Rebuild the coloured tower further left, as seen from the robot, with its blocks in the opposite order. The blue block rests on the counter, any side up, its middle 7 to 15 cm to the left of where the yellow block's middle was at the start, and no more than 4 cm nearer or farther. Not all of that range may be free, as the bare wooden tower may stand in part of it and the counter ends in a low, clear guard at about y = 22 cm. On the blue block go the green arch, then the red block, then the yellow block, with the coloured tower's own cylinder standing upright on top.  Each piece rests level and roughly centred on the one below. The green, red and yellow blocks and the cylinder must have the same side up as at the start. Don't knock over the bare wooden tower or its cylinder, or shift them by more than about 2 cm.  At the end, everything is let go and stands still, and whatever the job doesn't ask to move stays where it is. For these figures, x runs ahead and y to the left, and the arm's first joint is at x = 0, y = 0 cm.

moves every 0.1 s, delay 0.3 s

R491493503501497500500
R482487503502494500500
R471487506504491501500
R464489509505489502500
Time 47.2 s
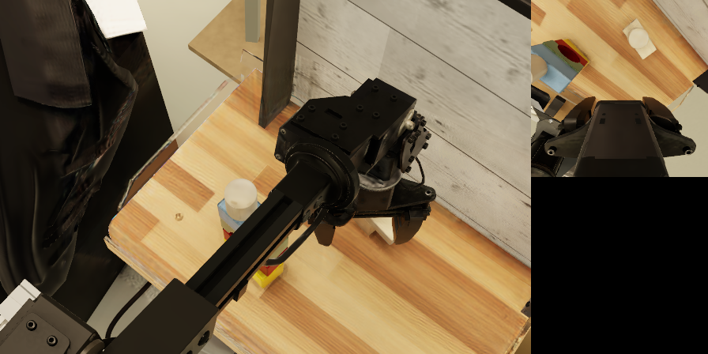C566 R523654306500599484400499495051

R463492508504489502500
R466494507504490502500
R470496506504491501500
R474498505503492501500
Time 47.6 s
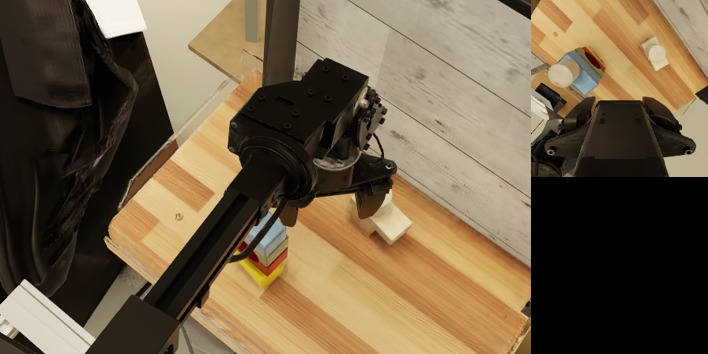C566 R514649310500599490401499484051

R478499504502494501500
R482500503502495501500
R488500501502496501500
R492503500
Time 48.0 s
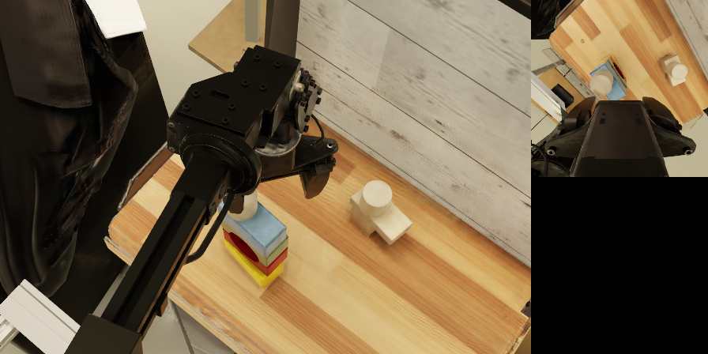C566 R503648312499600493403498474051

R494506500
R493508500
R494508500
R494508500
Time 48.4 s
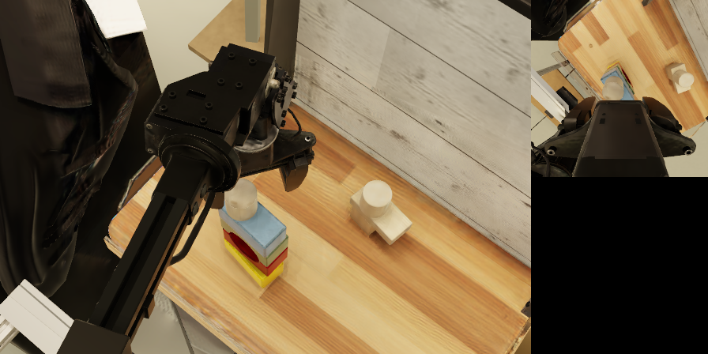C566 R500648314499600495404498471051

R493507499
R495505499
R496503499
R498502499
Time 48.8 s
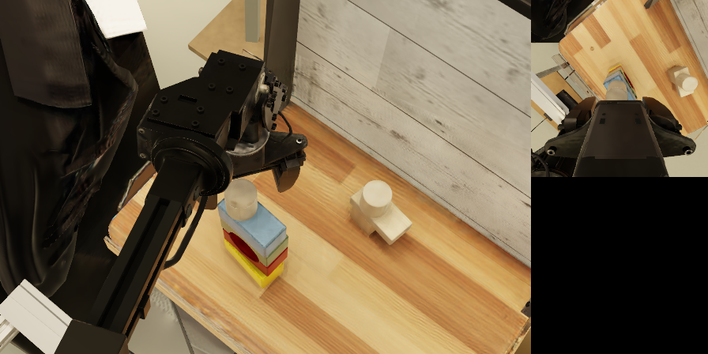C566 R498650314500600496404498471051

R498501499
R498501498
R498501499
R498501499
hold
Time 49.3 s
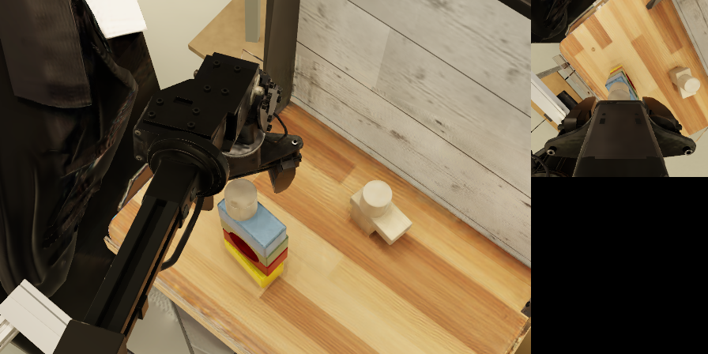C566 R498651314499600496405498470051

hold
hold
hold
R501503500500498500500
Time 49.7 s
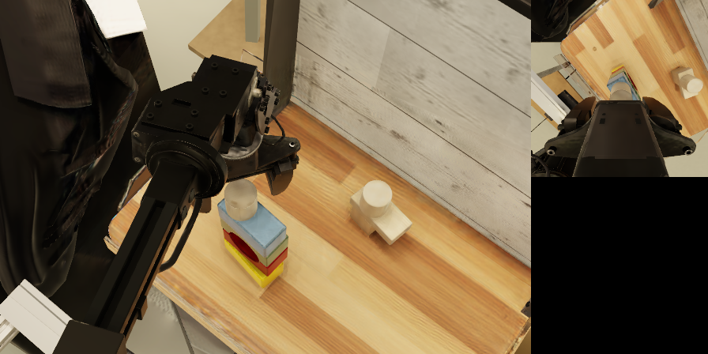C566 R497651314499600495405498470051

R501506501500496500500
R500508501500495500500
R500508501500494500500
R501508500499494500500
R501508500499494500500
R500509500499494500500
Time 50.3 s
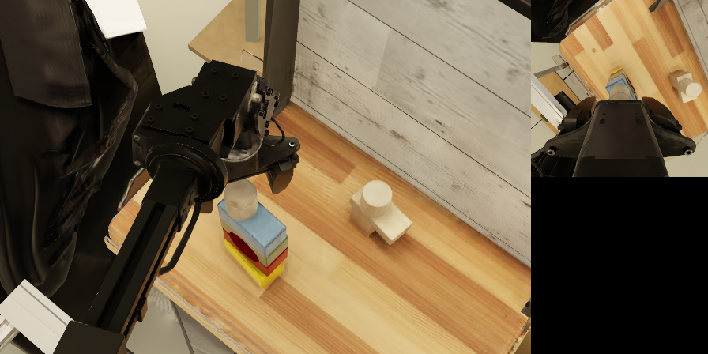C566 R497652315500600498406499466051

R500509500499494500500
R500508499499494500500
R500506499499496500500
R500502500
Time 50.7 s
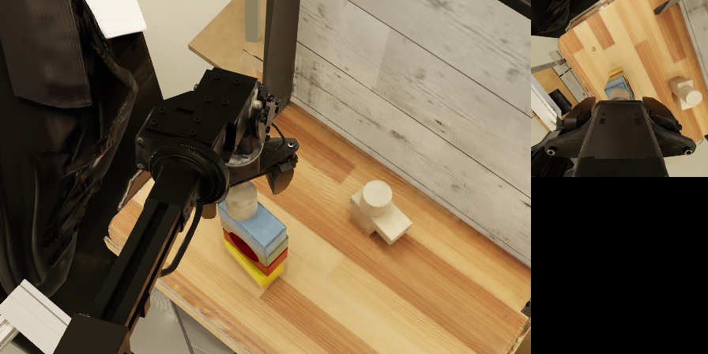C566 R498655315500600497409499459051

hold
hold
hold
R500501500500499500468
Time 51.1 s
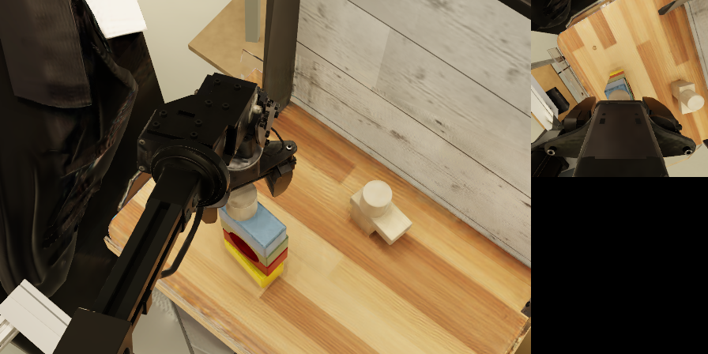C566 R498657315500600497410499456051

R500501500500499500468
R500501500500499500480
R500501500500500500492
R500501499499500500492
R500501499499500500492
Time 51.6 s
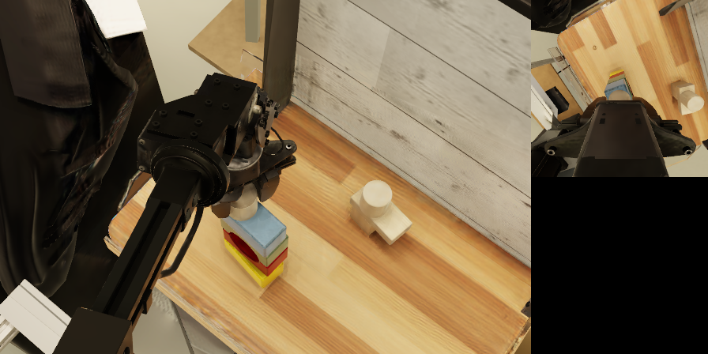C566 R498657315500600497411499455027

R502491502500499500490
R505482504
R514485514500497500490
R523491524500495500490
R525498521499497500490
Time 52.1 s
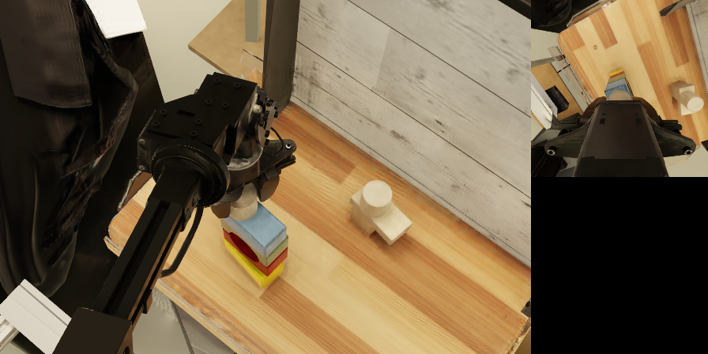C566 R498656315500600496411499454027

R524510519499498500490
R522518518499497500490
R520520517499497501490
R516525513500497500490
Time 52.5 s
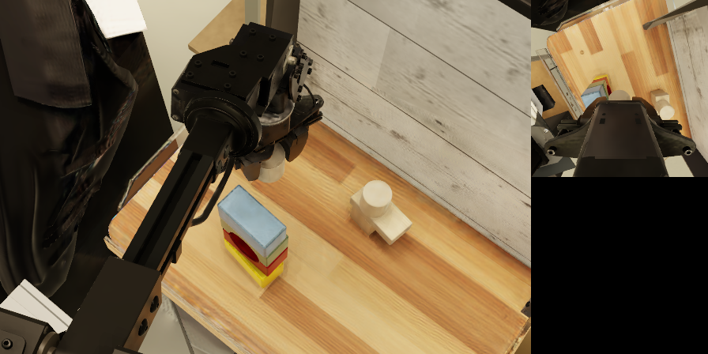C566 R505654323501600497415499447027

R512530510501497500490
R508531506500496500490
R506530503
R504526501
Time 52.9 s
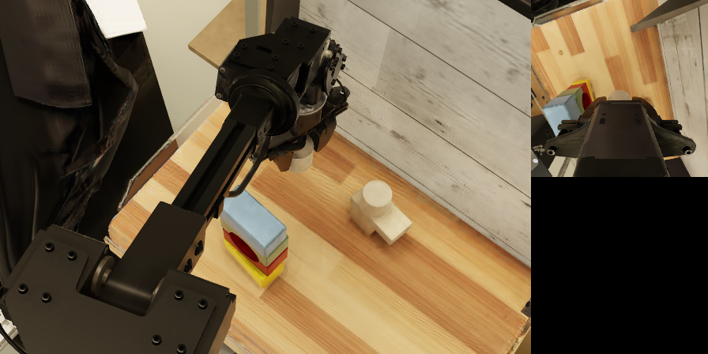C566 R511663329501600496419498441027

R503522500
R504518500
R503514500
R502511499
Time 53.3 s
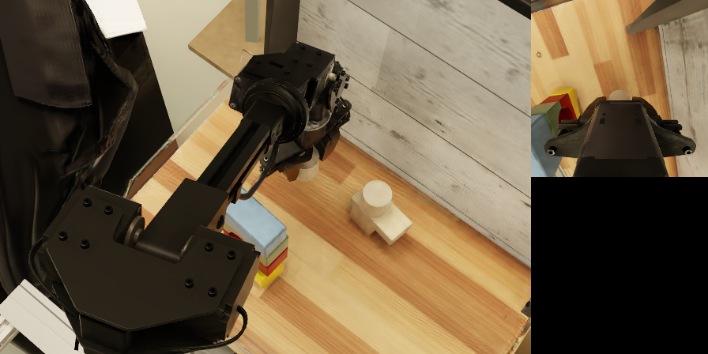C566 R513674331502600497421499438027

R502508499
R503507499
R502507499
R502507499
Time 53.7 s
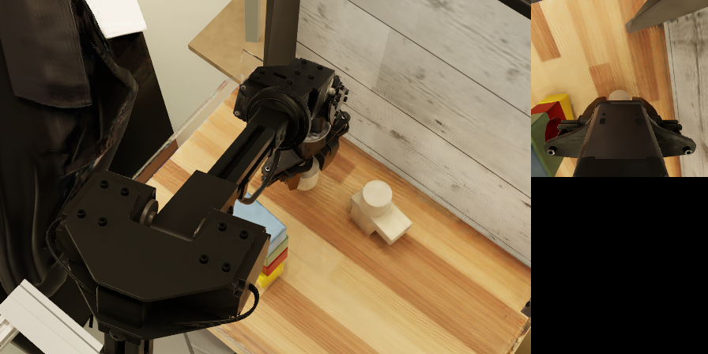C566 R513680331501600497421499438027

R502507499
R502504500
R502501500
R502500500
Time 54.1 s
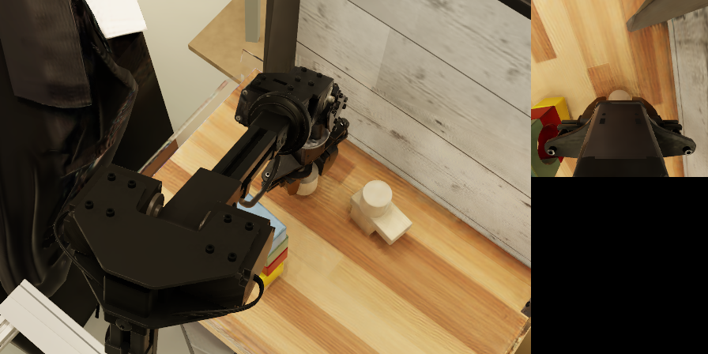C566 R513683331501600497421499438027

R503499500
R502499500
R502499500
hold
hold
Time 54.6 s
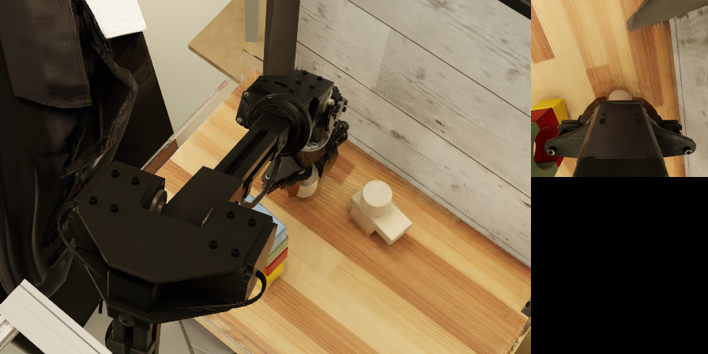C566 R513684331501600496421499439027

hold
R501503499
R501506499
R500507499
R499508498
R500505498
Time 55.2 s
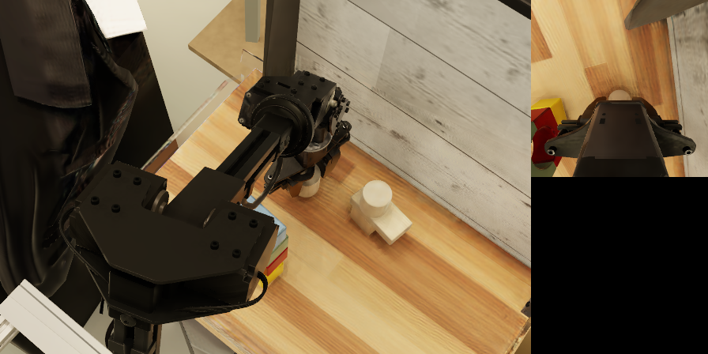C566 R514684331502600497421499439027

R499502499
hold
hold
R500501500500501500525
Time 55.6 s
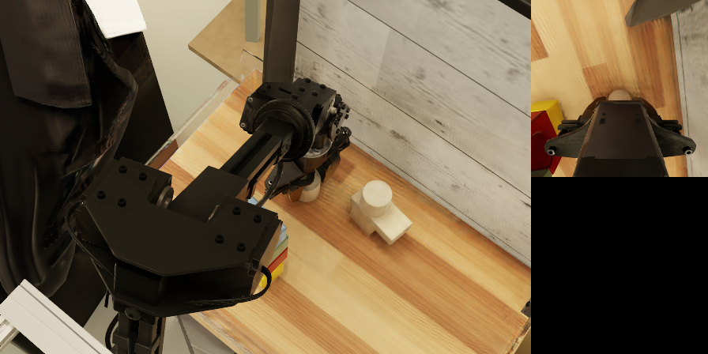C566 R514686331501600497421499439027

R500501500500501500525
R500500499499500500517
hold
R500489499
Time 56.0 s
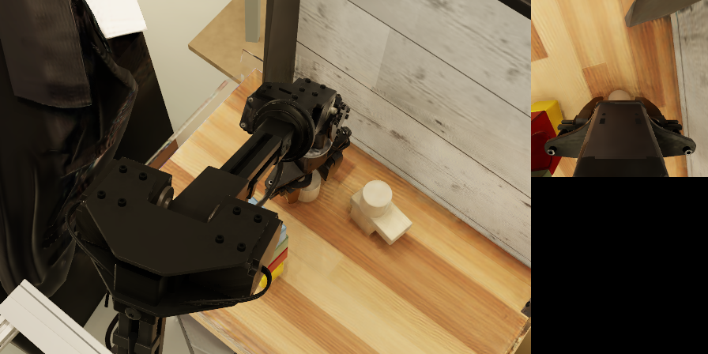C566 R514686331501600497421499439041

R500478500
R500461500
R500449499
R498441499503497499500
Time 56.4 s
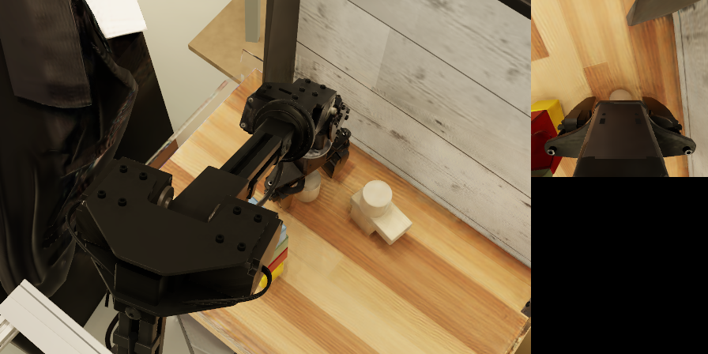C566 R513686330500600495421497439051

R496441495503493499500
R489449484502491499500
R481457475502490498500
R480476473501491498500
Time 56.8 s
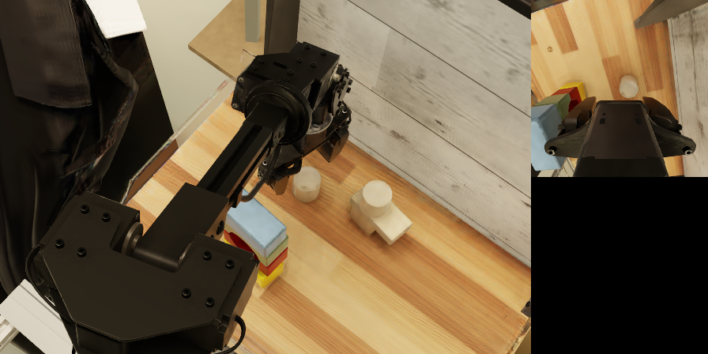C566 R512669328498600493422494438051

R481492477500493499500
R485498482500494499500
R489498485501495499500
R491498489502496499500
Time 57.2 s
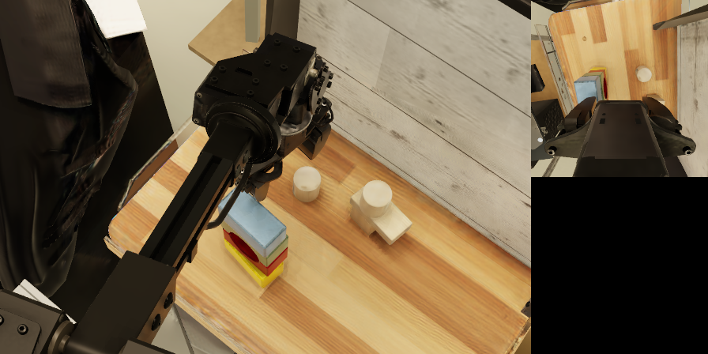C566 R506656320499600495428496431051

R495498495501497499500
R496501498
R497504499
R497505498
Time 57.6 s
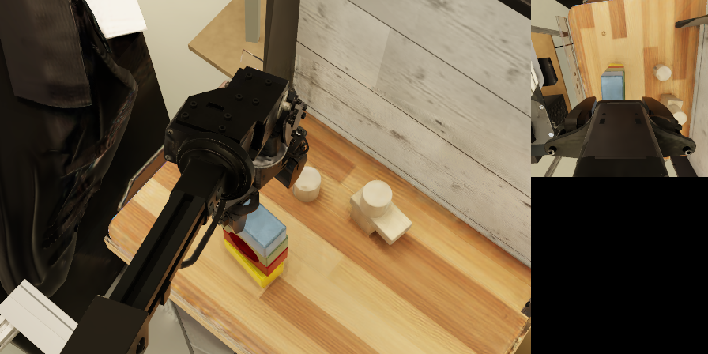C566 R502656314499600494431495428051

R497504498
R497505498
R497505498
R498502499
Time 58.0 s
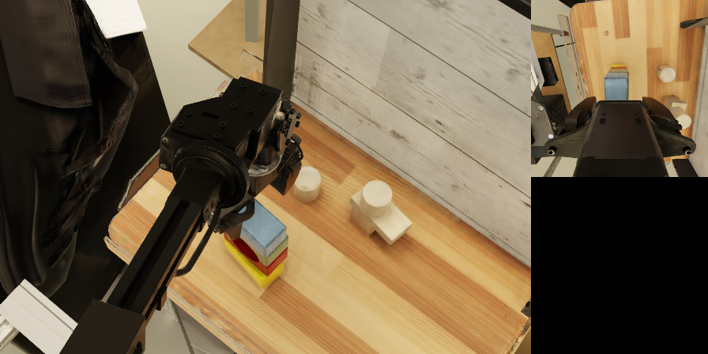C566 R501658313499600494432495427051

hold
R499498501
R499498502
R499498501
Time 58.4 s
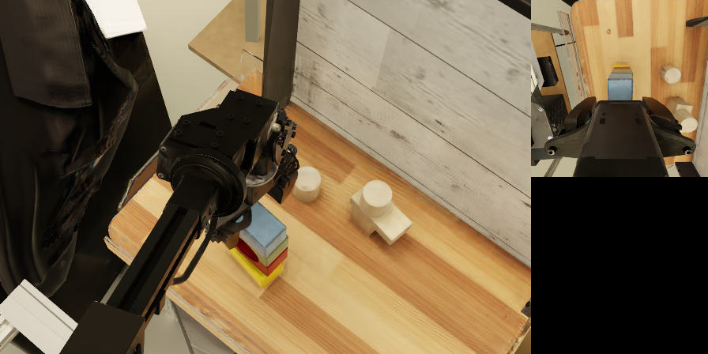C566 R500660312499600494432495427051

hold
hold
hold
hold
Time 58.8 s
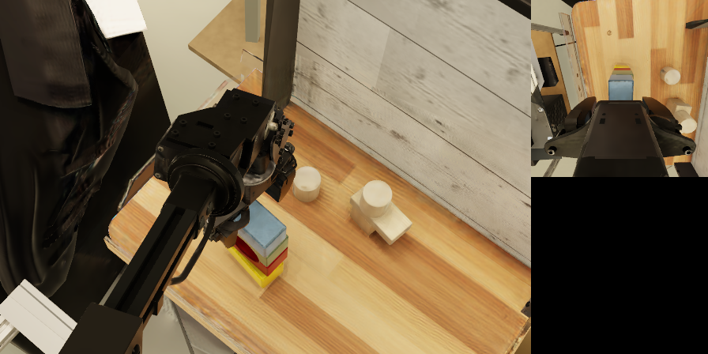C566 R500660312500600495433496426051

R501503500
R501506500
R501506500
R501507499
R501509499
R501507498
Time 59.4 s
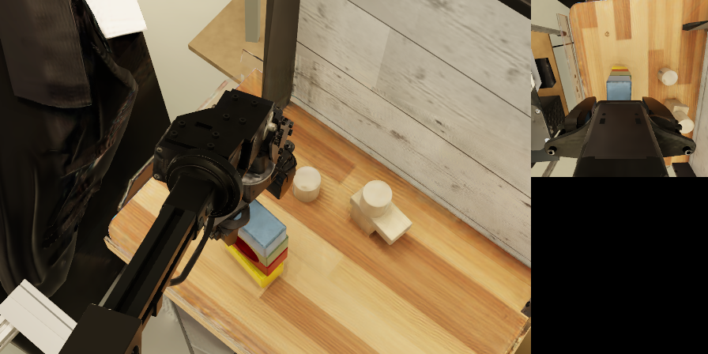C566 R500660313500600496433498426051

R500507498
R500509498
R500509498
R500506498
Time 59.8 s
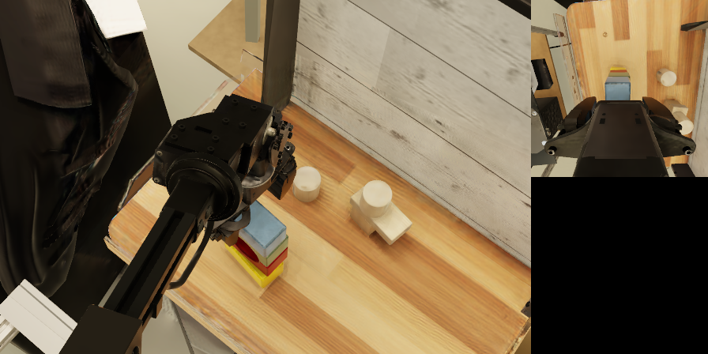C566 R500661313501600498433499426051

R500503499
R500502499
R500503498
R500502499
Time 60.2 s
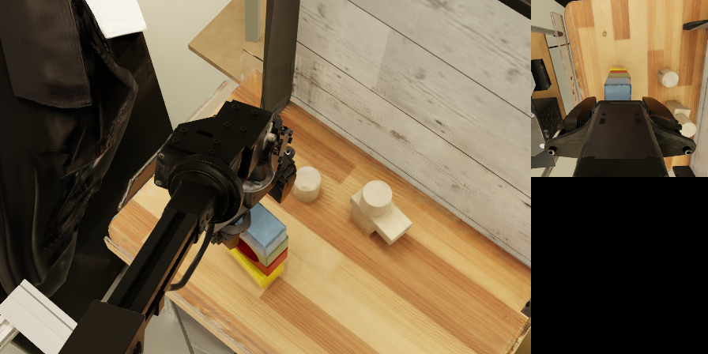C566 R500663313501600498433499426051

hold
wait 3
R500500500500501500469
R500500500500501500469
R500500500500501500480
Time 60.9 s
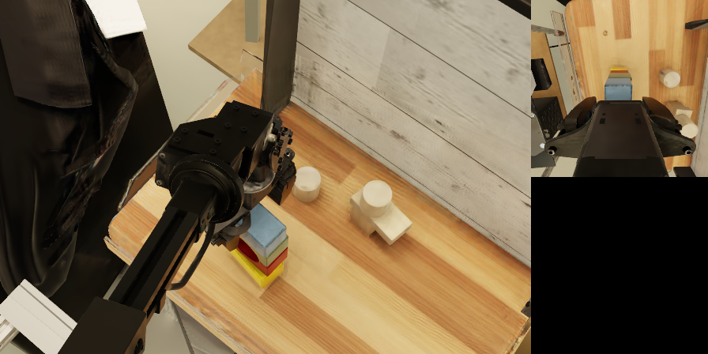C566 R500664313501600497433498426051

R500500500500501500492
R500500500500500500492
R500500500500500500492
R499491501
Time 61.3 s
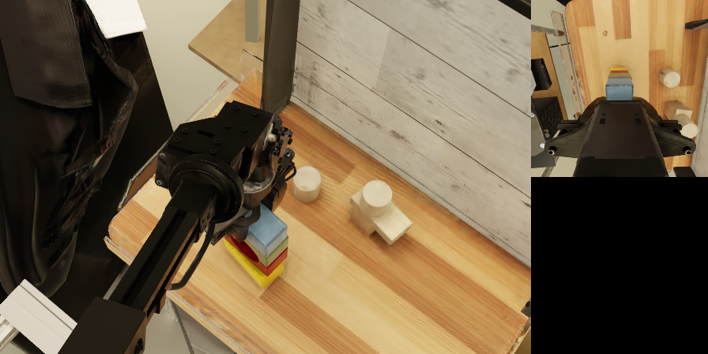C566 R500664313501600497433498426028

R496482502
R485483510
R475487520
R475491518
R474499517
R472506518
R473508517
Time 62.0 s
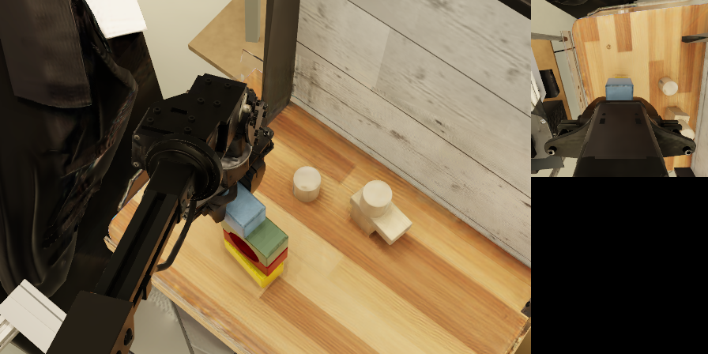C566 R494659317500600497432498427028

R479517513
R485526513
R488527509
R492527505
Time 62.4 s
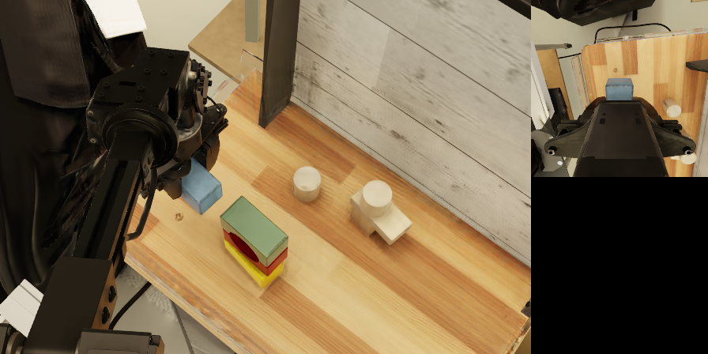C566 R485662323500600495432497427028

R495524503
R497521500
R497517500
R498512500
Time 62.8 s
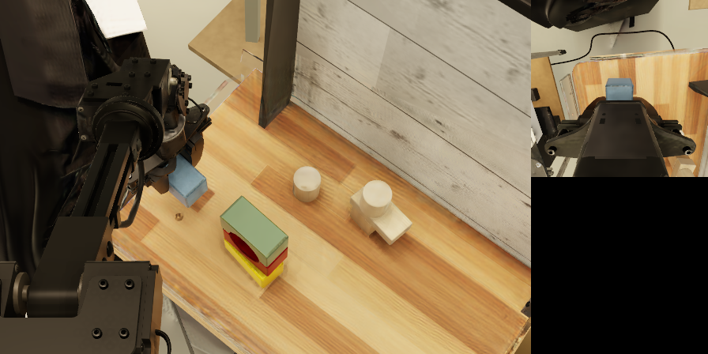C566 R481672328501600497433499426028

R499510501
R499508501
R498508500
R498508500
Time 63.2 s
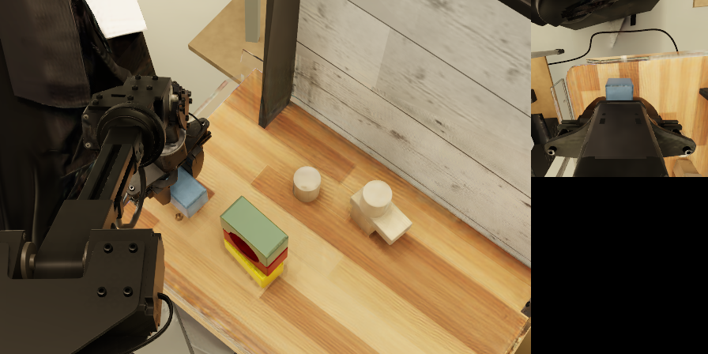C566 R481678328501600497433498426028

R498507500
R498507500
R499504500
R498501501
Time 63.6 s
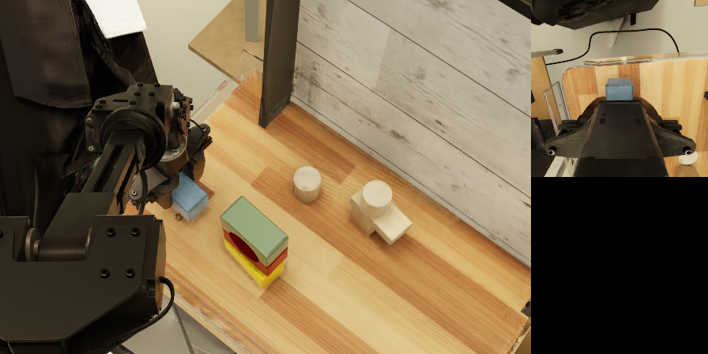C566 R481681328502600497433499426028

R498500501
hold
hold
R498499501
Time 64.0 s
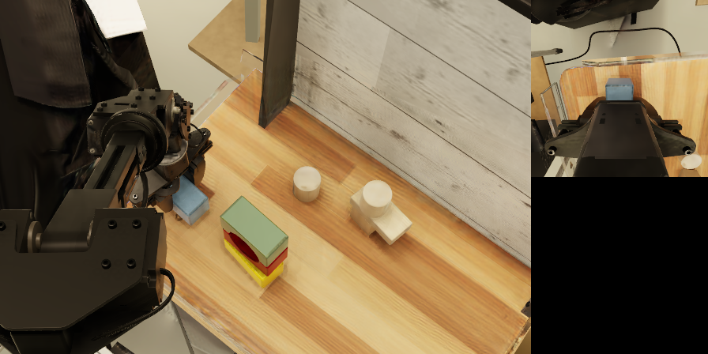C566 R481683328501600496433498426028

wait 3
R500502501
R501505501
R502507500
R501508500
R501505499
R501502499
hold
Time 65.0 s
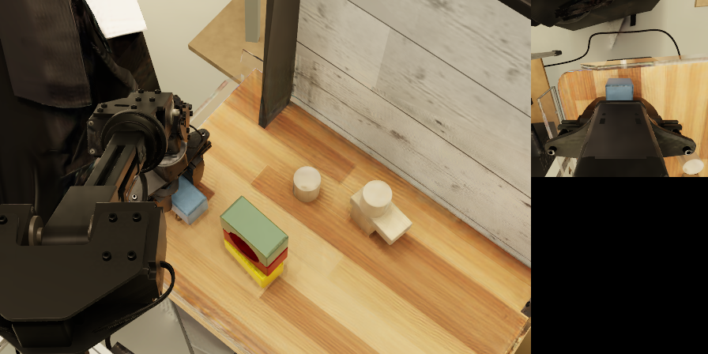C566 R480685328501600497433499426028

hold
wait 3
R501501499500500500524
R501500500500500500524
R500500499500500500516
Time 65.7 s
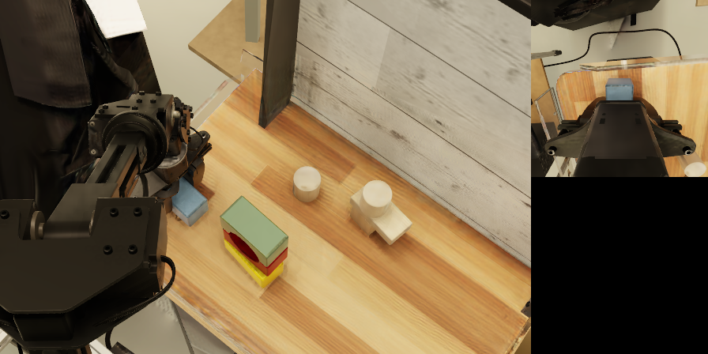C566 R480685328501600497433499426028

hold
R500488500
R500475500
R505459497
